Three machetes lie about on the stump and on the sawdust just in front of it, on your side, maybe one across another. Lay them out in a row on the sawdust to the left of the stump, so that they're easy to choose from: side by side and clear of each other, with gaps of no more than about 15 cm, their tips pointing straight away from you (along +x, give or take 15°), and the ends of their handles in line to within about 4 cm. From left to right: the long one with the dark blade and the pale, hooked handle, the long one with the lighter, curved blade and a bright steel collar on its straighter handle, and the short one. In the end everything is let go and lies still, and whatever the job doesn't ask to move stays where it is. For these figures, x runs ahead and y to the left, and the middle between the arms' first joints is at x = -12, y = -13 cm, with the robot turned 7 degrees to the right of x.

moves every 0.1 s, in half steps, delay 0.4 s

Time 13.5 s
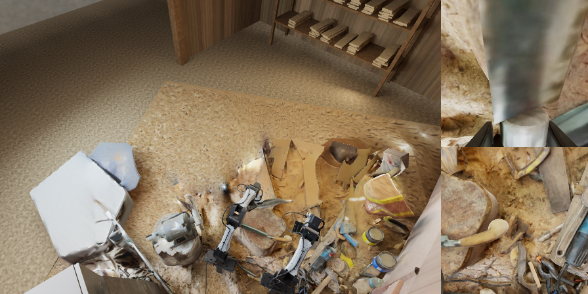C553 R627883390519588543592499461098 L552945448494599492544496410035

L502442514516496490490
L502442514516496490490
L502442514516496490490
L502442514516496490490
L502442514516496490490
L501448512515496492490
L502460510511498493490
L503480505507500496490
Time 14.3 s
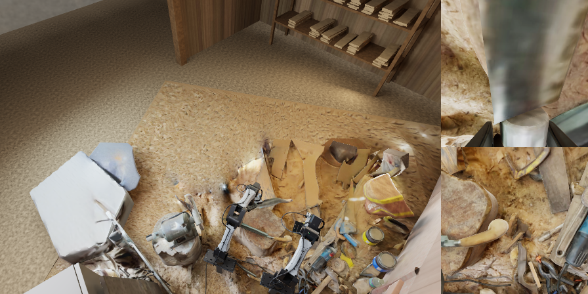C553 R627883390519588543592499461098 L551945448494600492545496411035

L503494505
L503496503
L503496503
L503496503
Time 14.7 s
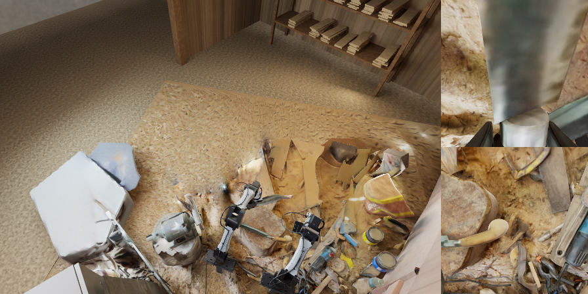C553 R627883390519588543592499461098 L551939449497600498546499411035

L503496503
L503496505
L503496503
L501494504
L501496504
L501496504
L484496510503492497490
L465498515503486495490
L438498524504476493490
L423498530506470490490
L431496530507472488490
L436496531509474487490
L440498532509474485490
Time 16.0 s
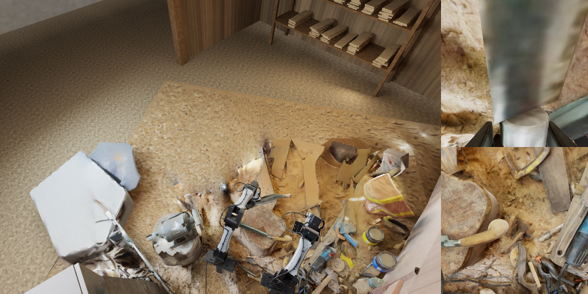C553 R627883390519588543592499461098 L546940450498600497551499414035

L436500533509472485490
L459500527507480488490
L457500527509480487490
L454500528509478487490
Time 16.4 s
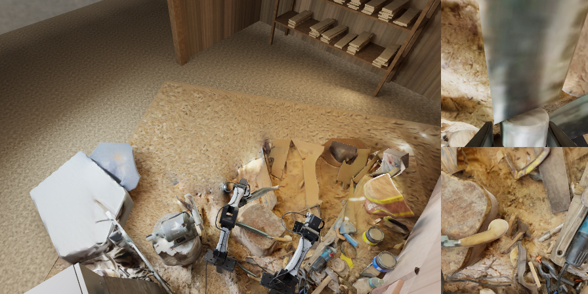C553 R627883390519588543592499461098 L532940454502600499565498424035

L442498531509474485490
L456496528509480487490
L452500529510480489490
L452504529509478487490
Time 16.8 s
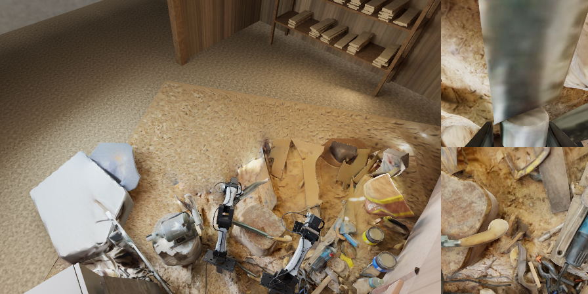C553 R627883390519588543592499461098 L521941458506600501576496435035

L442506533509474485490
L458504529507480488490
L455518532508480490490
L457532534507480488490
